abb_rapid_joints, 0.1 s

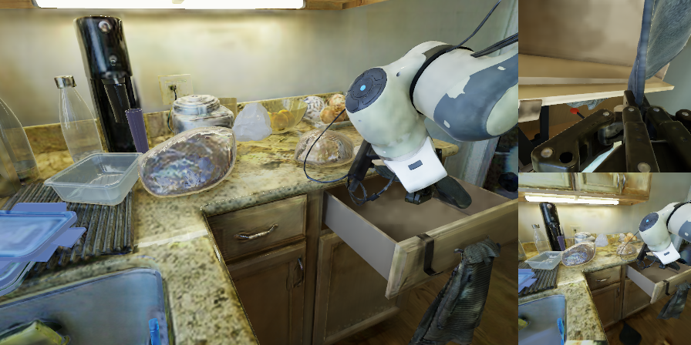R joints -13 17 47 -132 -45 101 -123, 390 94 32, -7 -72 -69, 15 -70 70, 5. Camera 154 696 334, 76 -49 -42, -56 -83 -4
MoveAbsJ [-12.9,17.0,47.0,-131.8,-44.8,101.2,-123.3], vmax, fine, tool0;
g_MoveTo 5.3;

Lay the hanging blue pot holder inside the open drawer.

MoveAbsJ [-12.6,23.8,43.6,-128.7,-50.2,102.4,-125.4], vmax, fine, tool0;
g_MoveTo 0.0;
